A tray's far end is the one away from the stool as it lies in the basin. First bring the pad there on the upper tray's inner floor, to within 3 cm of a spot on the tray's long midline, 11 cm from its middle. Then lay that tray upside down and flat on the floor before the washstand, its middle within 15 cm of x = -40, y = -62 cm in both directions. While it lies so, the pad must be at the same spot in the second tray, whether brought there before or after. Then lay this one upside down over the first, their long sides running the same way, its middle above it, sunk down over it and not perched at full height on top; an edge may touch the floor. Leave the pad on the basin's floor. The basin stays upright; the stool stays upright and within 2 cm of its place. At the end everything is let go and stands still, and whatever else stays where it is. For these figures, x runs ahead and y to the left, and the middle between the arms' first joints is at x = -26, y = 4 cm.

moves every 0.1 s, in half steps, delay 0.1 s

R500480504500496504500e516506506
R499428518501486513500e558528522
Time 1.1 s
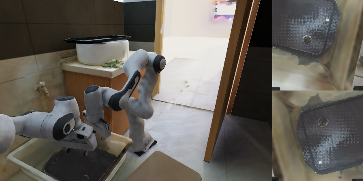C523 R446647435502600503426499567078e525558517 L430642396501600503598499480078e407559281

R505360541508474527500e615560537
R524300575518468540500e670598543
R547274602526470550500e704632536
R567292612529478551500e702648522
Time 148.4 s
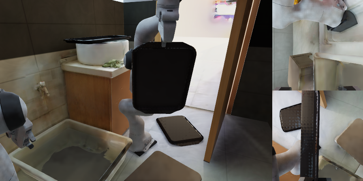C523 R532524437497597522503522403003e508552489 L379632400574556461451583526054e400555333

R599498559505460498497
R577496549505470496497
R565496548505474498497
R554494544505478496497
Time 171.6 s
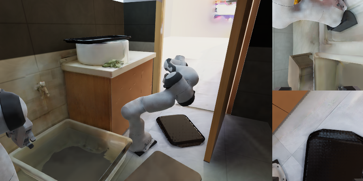C523 R579633579483598495594518528078e562587466 L379632400574556462451583526054e400555333

R503498497
hold
hold
hold
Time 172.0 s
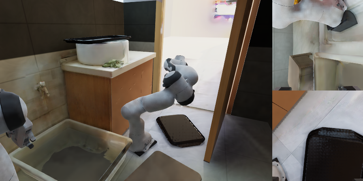C523 R579633579483598494594518528078e561586465 L379632400574556462451583526054e400555333

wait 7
R503506501e501504497
R516528493502500499500e494496492
R539560478503502497500e481488482
R566600456503502492500e465476472
R593638424501502488500e447460464
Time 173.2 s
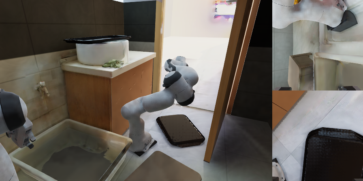C523 R582638578481598496594519528078e560586463 L379632400574556462451583526054e400555333

R612664387499502483500e429444464
R619678349497504479500e414430468
R613680312494504476500e402420476
R578626351492502477500e422432493
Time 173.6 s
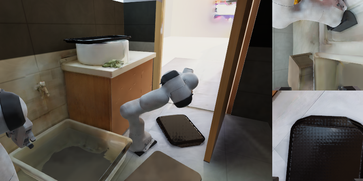C523 R598663560483599502595516526078e553583457 L379632400574556462451583526054e400555333

R562618330490500478500e420430503
R549612314490500478500e419430510
R540620281492502477500e413426517
R523616258490504478500e410428518
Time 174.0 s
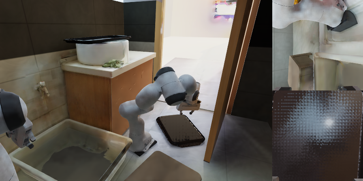C523 R606681535488599503597511524078e542576452 L379632400574556462451583526054e400555333

R501596261490504478500e414434523
R484570292491504480500e425440529
R477546340490502483500e441448535
R482524390489498485500e462458537
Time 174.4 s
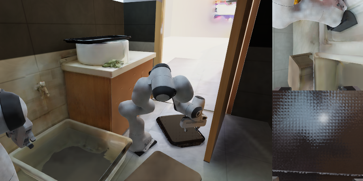C523 R605695503495600505598504518078e532571452 L379632400574556462451583526054e400555333

R490508439488496488500e479468536
R497500469487494490500
R502496484488494492500
R504496485490494493500
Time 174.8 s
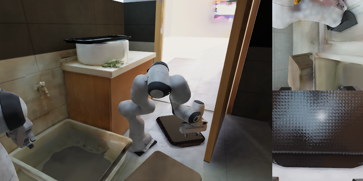C523 R604696497497600504598502518078e528568453 L379632400574556462451583526054e400555333

R505496487490494493500
R505496487490494493500
R503498488490496493500
R502498490494498496500
